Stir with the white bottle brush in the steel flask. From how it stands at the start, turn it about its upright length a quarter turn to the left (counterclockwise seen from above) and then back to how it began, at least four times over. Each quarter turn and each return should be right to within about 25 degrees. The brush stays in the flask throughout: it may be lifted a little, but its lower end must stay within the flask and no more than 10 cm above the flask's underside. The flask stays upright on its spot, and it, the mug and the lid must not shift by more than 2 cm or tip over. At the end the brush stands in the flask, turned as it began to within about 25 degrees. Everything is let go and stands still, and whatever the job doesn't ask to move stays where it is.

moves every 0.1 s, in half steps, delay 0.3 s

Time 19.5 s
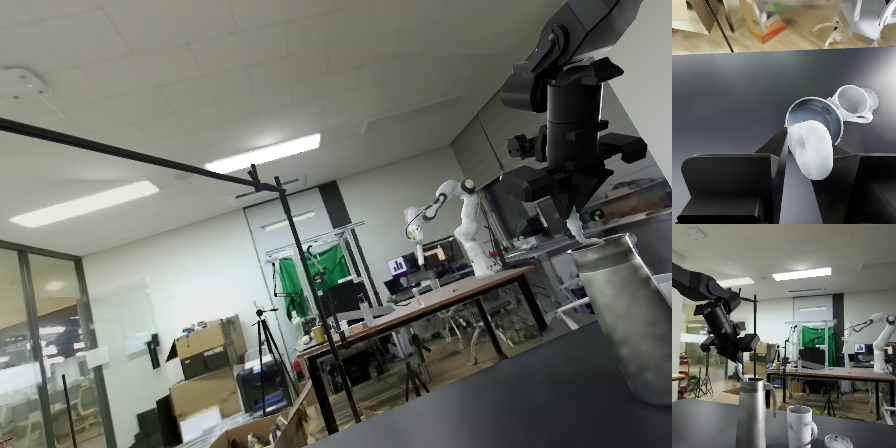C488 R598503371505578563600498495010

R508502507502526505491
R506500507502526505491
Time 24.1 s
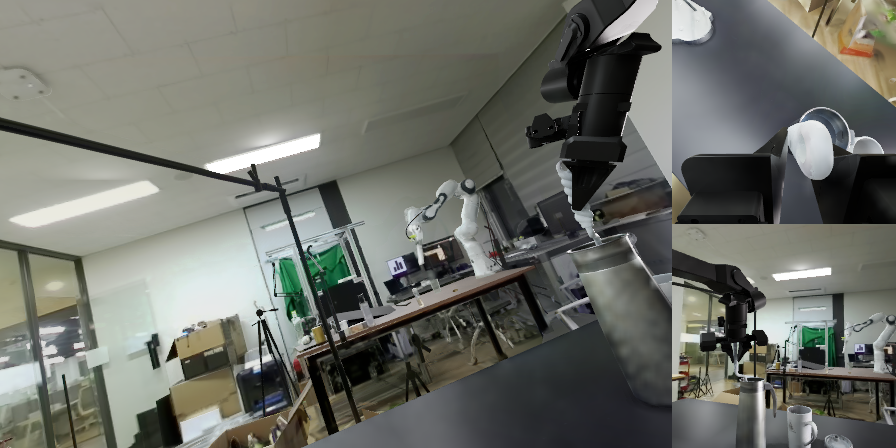C488 R599501365465582546568488572010

R499502508503540510491
R501502509503540510491
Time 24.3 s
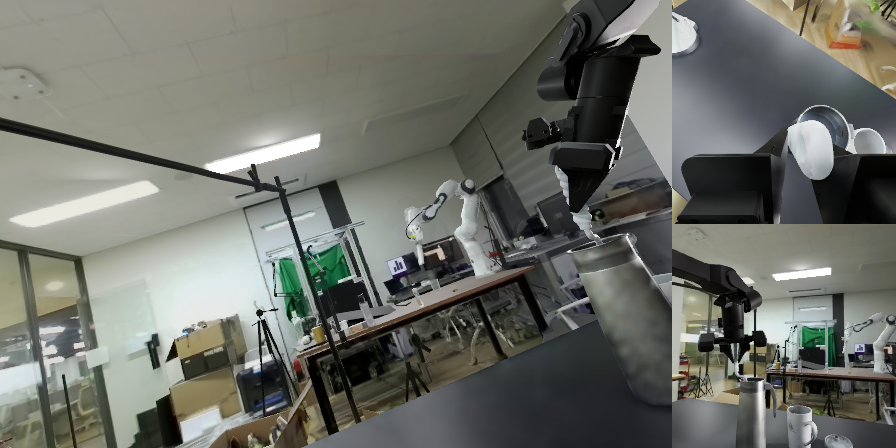C488 R599502366470581550577489563010

R502500512501540507491
R502500512501540507491
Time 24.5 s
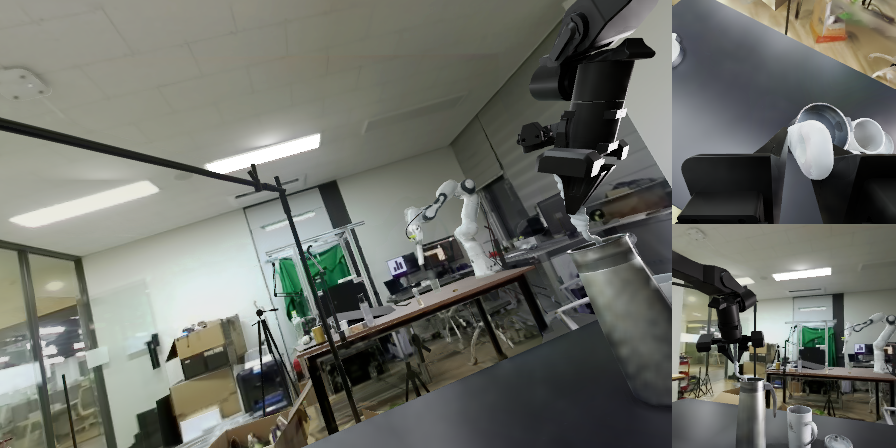C488 R598502367477580555587491549010

R503502510501540507491
R504502510503540508491
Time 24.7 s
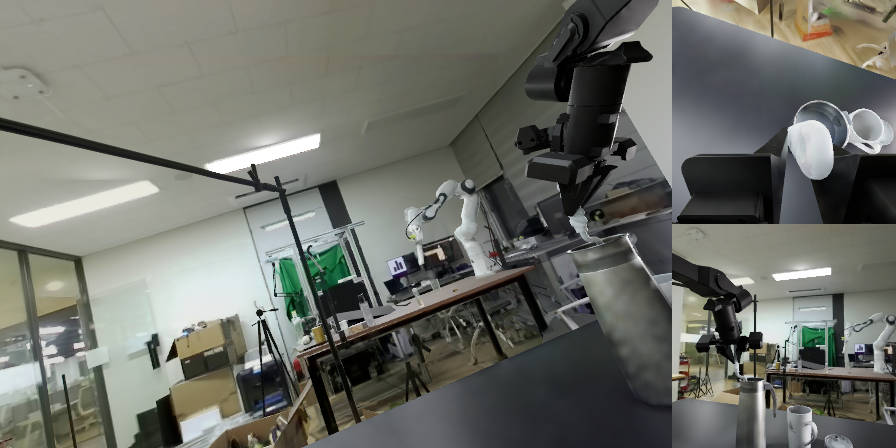C488 R598502368483579559593493536010

R504500510503540508491
R506500511503540510491
